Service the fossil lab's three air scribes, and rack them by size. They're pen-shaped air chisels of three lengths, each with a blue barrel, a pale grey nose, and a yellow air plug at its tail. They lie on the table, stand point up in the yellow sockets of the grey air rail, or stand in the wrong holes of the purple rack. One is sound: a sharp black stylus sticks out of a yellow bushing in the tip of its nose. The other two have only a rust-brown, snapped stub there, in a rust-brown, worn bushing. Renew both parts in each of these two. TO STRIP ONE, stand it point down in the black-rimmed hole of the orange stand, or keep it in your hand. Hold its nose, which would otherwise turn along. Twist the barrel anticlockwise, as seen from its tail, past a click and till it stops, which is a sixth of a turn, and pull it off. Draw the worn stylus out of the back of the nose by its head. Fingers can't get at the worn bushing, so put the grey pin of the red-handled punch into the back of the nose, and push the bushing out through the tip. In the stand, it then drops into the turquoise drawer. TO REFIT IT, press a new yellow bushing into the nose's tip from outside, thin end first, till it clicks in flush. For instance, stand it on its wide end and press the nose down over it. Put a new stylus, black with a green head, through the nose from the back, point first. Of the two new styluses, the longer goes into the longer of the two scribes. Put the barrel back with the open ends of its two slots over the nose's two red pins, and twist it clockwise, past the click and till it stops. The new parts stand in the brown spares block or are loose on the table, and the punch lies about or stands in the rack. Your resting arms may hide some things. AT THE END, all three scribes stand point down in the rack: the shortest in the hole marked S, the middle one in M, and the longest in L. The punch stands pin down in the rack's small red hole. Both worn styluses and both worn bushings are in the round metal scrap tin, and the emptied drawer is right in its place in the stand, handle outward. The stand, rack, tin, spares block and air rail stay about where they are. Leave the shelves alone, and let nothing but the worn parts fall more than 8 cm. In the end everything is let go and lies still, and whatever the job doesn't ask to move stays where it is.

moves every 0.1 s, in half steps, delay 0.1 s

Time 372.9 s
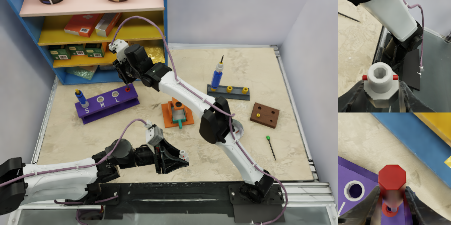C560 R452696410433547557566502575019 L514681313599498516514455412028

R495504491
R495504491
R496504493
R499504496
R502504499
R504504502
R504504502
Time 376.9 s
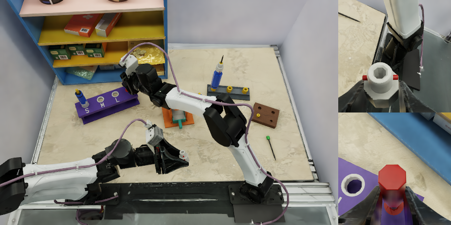C560 R454705405427530562565501576019 L514681313599498516514455412028

R504500505505500506490
R502502506504500505490
R501504507
R501510507
R501514507
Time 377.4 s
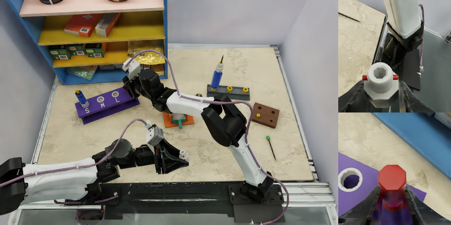C560 R455708405427527562565501576019 L514681313599498516514455412028

R499512508
R499518508
R499522508
R498528507
R498528507
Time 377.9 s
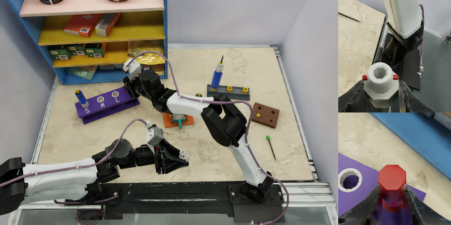C560 R455708405426526563565501576019 L514681313599498516514455412028

R499526506
R499522506
R499518506
R498516507
R498516507
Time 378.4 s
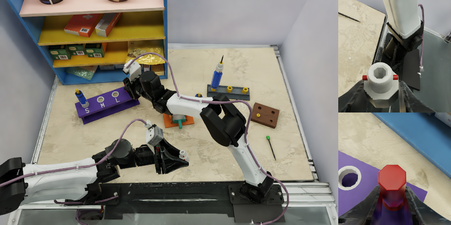C560 R455710405426526563565501576019 L514681313599498516514455412028

R501516507
R499510506
R499500506
R499496506
R501496504
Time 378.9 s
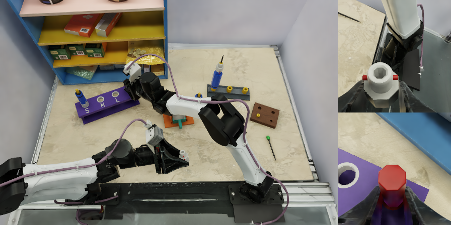C560 R455712405426526562565502576019 L514681313599498516514455412028

R501496504
R501496504
R500496503
R498496501
R500496503
R498496501
R498496501
R498496501
R500496503
R498496501
R498496501
R498496501
R498496501
R498496501
R498496501501500502518
R498496501501500502518
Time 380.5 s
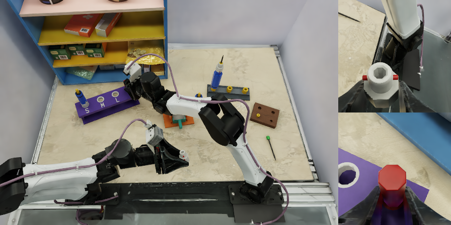C560 R455712405426526562564502576019 L514681313599498516514455412028

R498496501501500502517
hold
R497496497
R498496494
R498498494
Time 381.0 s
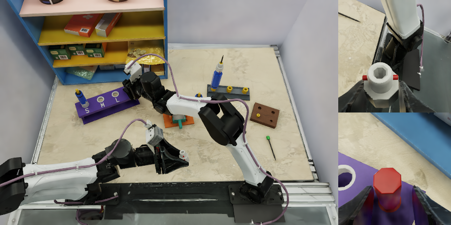C560 R455712406426525563565502576036 L514681313599498516514455412028

R507496486
R519492479
R533488470
R546484459
R551462455493508498500
R551454452489516496500
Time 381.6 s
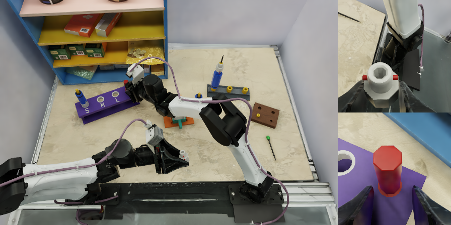C560 R459714403427527562565502576036 L514681313599498516514455412028

R565446459482528494500
R583454456475536492500
R573474457474530491500
R584486461474530491500
R593498462474530488500
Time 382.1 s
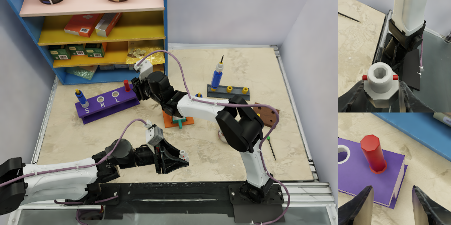C560 R468703400437531571576506565036 L514681313599498516514455412028

R609508459470532486500
R591504466477526488500
R595496467480524491500
R601500468480526491500
R618510464475528489500
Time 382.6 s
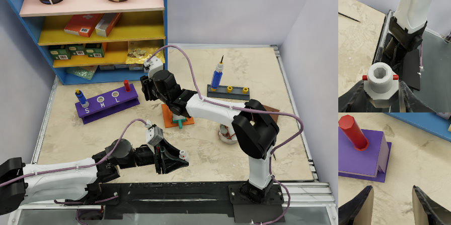C560 R480699395448540575584510553036 L514681313599498516514455412028

R601510471478524490500
R601510468480524491500
R603514464480524491500
R617524459477526488500
R601520465481522490500
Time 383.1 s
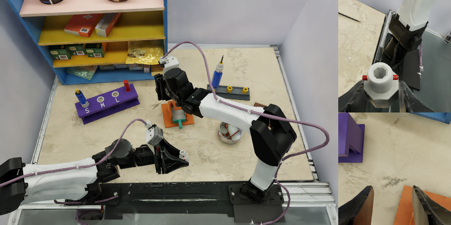C560 R495697392459548578591513540036 L514681313599498516514455412028

R602516467482522491500
R604520463480522491500
R616528458478524490500
R600526464481520490500
R600526464481520490500
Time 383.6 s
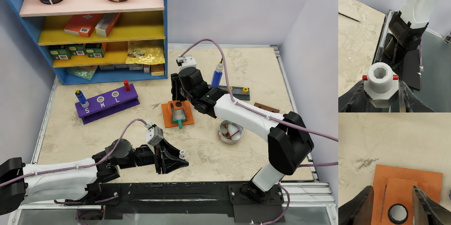C560 R510695390470554579595514527036 L514681313599498516514455412028

R600530461480520491500
R615534456477522491500
R599532459480520491500
R598530458480518491500
R593534456478518492500
